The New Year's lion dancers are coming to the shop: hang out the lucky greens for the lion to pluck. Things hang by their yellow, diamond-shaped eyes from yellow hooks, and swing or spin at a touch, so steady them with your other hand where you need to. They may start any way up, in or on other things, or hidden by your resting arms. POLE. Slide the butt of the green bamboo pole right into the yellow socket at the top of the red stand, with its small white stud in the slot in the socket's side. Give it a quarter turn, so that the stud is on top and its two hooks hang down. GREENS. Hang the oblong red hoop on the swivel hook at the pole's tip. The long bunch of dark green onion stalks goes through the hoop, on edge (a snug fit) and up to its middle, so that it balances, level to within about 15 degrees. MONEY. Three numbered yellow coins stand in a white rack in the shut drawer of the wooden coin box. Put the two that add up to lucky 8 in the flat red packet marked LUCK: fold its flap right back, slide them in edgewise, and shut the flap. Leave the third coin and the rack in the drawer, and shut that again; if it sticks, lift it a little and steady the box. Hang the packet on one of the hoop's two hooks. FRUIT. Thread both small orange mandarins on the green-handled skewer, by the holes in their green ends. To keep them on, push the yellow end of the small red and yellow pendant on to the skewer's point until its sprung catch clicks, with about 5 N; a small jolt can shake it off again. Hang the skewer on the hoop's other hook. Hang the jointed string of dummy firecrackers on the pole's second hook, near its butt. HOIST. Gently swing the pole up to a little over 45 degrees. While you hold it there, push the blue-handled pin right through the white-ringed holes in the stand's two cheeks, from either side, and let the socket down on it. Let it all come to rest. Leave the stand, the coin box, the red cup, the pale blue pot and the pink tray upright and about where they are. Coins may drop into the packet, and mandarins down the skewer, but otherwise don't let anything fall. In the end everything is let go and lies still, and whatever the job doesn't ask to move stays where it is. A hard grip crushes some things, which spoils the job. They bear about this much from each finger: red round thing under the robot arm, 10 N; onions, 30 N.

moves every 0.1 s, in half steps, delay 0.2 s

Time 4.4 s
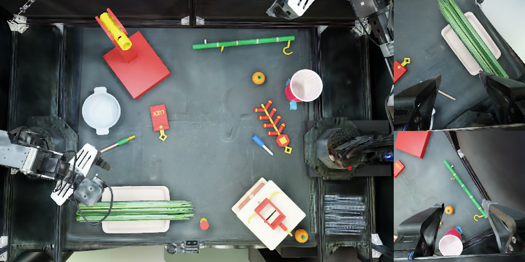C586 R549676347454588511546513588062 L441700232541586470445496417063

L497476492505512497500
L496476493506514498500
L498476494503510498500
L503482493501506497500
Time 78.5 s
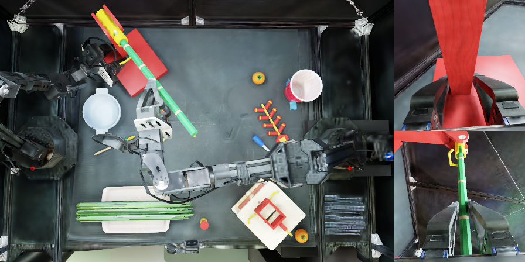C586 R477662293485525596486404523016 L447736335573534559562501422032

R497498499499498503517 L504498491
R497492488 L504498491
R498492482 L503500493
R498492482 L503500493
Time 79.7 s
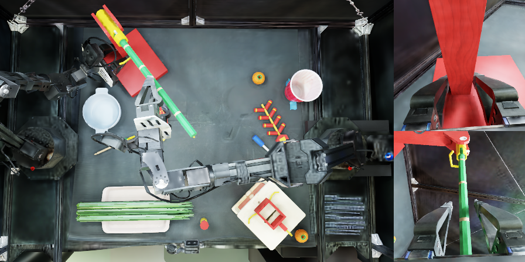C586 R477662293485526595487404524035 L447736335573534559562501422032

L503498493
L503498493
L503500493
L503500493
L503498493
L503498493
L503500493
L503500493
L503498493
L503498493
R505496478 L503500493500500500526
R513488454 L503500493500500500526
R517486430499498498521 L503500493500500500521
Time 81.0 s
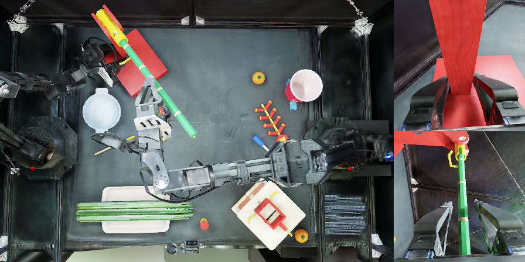C586 R477662293485525596488404524035 L447736335573534559562501422035

R520482416499496498521
R523486414495492496511 L494498506
R525490417493488493500 L494498506
R526500419491486489500 L495500503
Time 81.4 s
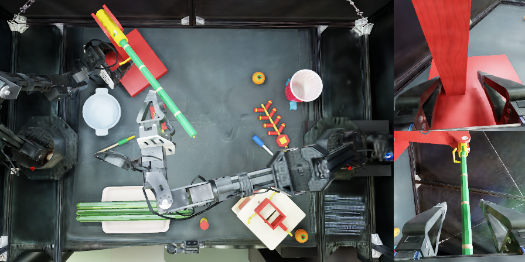C586 R480660278483527595485404525055 L448736334574534558561501421056

R519506448494490490500
R520512447492488488500
R528516439490484485500
R533518429489482483500
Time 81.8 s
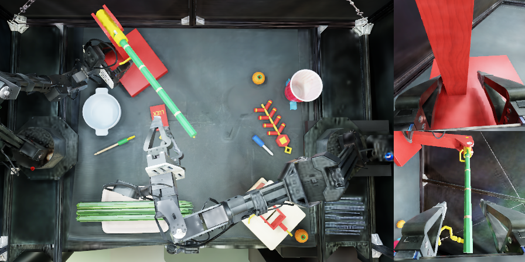C586 R483660268478532592479406527055 L448736334574534558561501421056

R523514440494486487500
R526520441493484485500 L490488495
R533526441491482482500 L480478487
R539526435487478480500 L476474482
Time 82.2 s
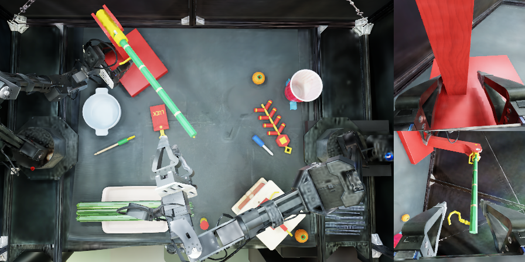C586 R487662257472538588469409529055 L447736333574534558561501421056

R541530426487474480500 L473472480
R544534427486474478500 L470468476
R539534439489478479500 L474474478
R542534443489476479500 L481464467498506501500
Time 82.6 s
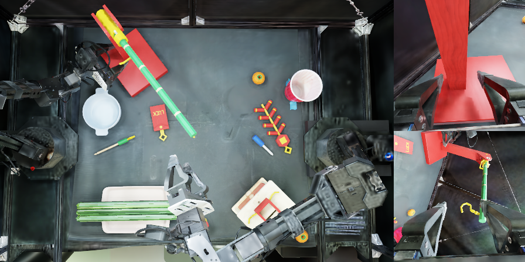C586 R494665246465548580456416531055 L443730330574534558562502421056

R544540443488474477500 L490454452497510502500
R540536451489478479500 L494458457497510502500
R540538455490480480500 L503460453496512505500
R542542461490478480500 L510456449495516508500
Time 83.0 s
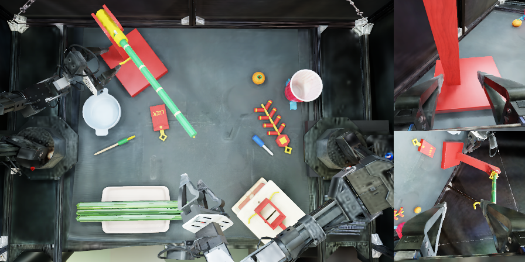C586 R501669236459558571443423530055 L440722323576534555558502419056

R543542460489478479500 L517452444495518508500
R545544462489476479500 L521450444498520508500
R547546465489476479500 L524448444498520508500
R547548470489476479500 L526444448500520507500
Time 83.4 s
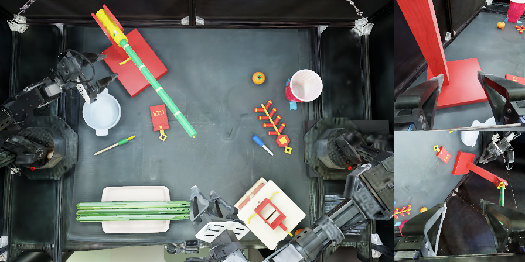C586 R508674229457568560431433526055 L442712312580539546550500413056

R548550474488478477500 L529438453503520508500
R548552479489478476500 L530436457503518508500
R549552480489478476500 L531434459503518508500
R534540486494484483500 L523454476503512505500
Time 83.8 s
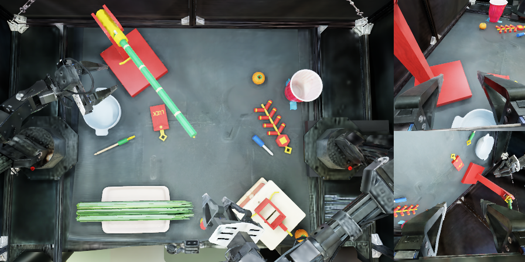C586 R515679226457575550422441522055 L445703303583542538542500409056

R536544489494484483500 L524452478503512505500
R542550492493482481500 L528444473500512504500
R550556492489478479500 L537430462500516504500
R536544493492484484500 L528452477502512503500
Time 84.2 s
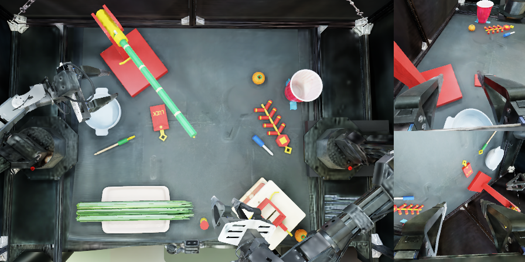C586 R521684224458581541416449516055 L448695297584544531535500406056

R538546500494486483500 L529450479505510504500
R545554504494482480500 L533440477502510503500
R551560505490478478500 L541426464501514502500
R552562514489480476500 L542422466502514503500
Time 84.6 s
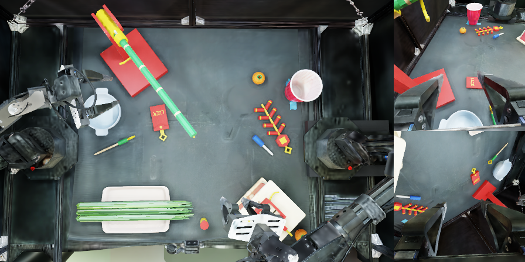C586 R527688224460586532411456509055 L452687291585547526528501404056

R552566519489480476500 L543424468502514503500
R553566520489480476500 L545422466502514503500
R559570526488480474500 L544430469499512503500
R563574531488478474500 L544432472501510502500
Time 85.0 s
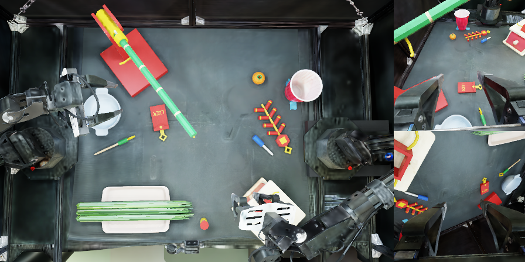C586 R535695226466592520406465498055 L457675283585549518520501402056

R557570530489482476500 L539442480501508502500
R558570534489482476500 L529462489
R560572538488482474500 L521478499
R561572539488482474500 L517486504
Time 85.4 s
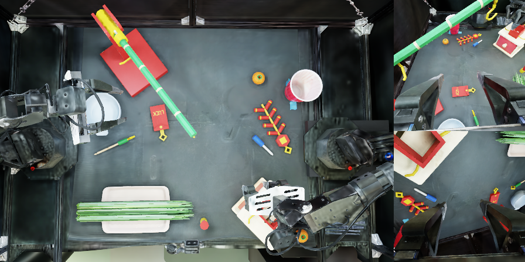C586 R544703232473596509404474486055 L462667279585551513515501401056

R562572541488484474500 L517488504
R563574543490484473500 L517488504
R562574546489484471500 L515488502
R548558531490490478500 L511490502
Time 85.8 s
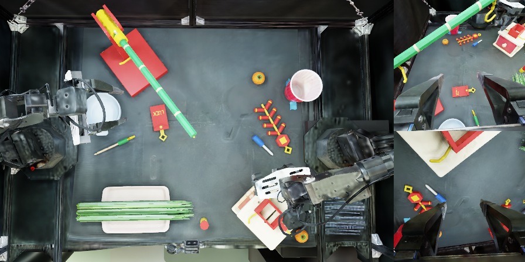C586 R553712240482598500405483474055 L462667279585551514515501401056

R548556534492492479500 L506494501
R554562539490488478500 L503496501
R560568549488488474500
R548554534490494478500
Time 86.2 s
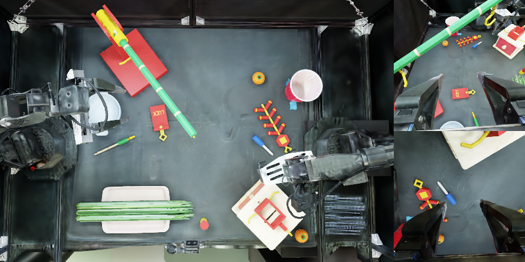C586 R559719247490599495407489465055 L463666279585550514515501401056

R548552534489494479500
R551556536489490479500
R552558545490492478500
R548552534490494478500
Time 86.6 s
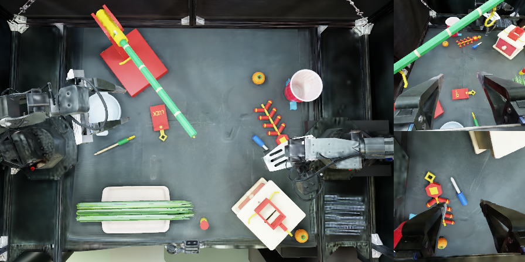C586 R566725257498600491410494457055 L463665279586550514515501401056

R542548525490496480500
R540542517491496482500
R536538512489498483500
R533534507490498485500
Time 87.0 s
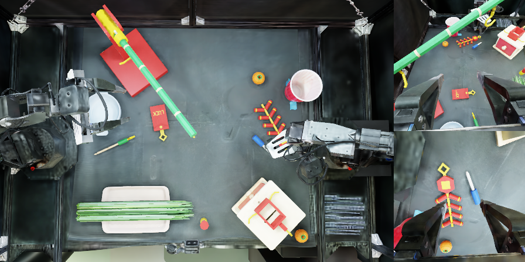C586 R569729262502599489412497453055 L463665279586550514515501401056

R531532504490500485500
R529530501491500487500
R529530501493500485500
R531530499490500485500
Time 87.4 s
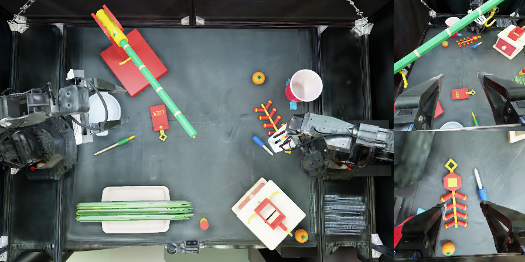C586 R571731266505599488413498451055 L463665279586550514515501401056

R531530499490500485500
R527526494491502487500
R521522489492502488500
R520520487492502488500
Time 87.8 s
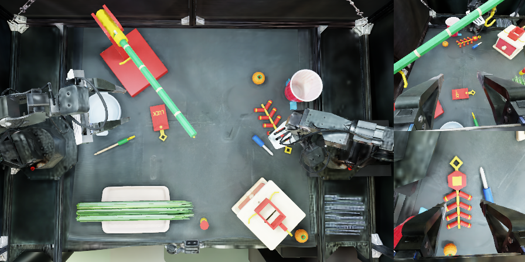C586 R573733268506599487413499450055 L463665279586550514515501401056

R520520487492502488500
R520520487492502488500
R520520487494502490500
R517514489495502492500
R510508494497500495500
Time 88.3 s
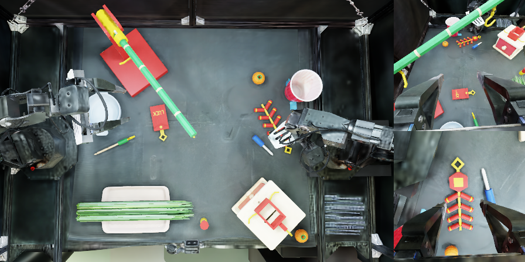C586 R574734267509599486413501450055 L463665279586550514515501401056

R507506496
R503502498
hold
hold
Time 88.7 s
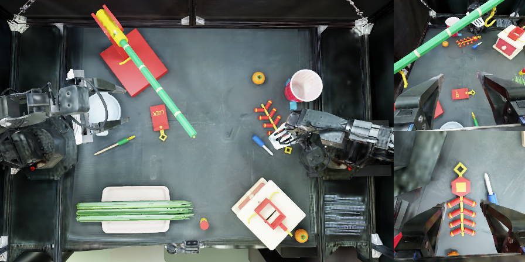C586 R575735266511598484413502450055 L463665279586550514515501401056

hold
R506520494497500499500
R508538490
R508538490
R506534491497500499500
R505530492
